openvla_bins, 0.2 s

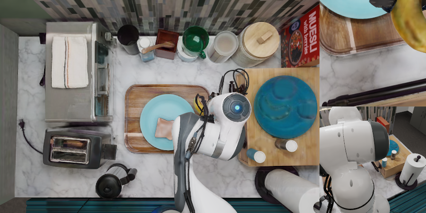R 186 23 923, 1 6 100, 18 -98 6, 35. Camera 1088, -1 -5 -100

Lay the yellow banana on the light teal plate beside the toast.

111 127 133 128 128 127 1
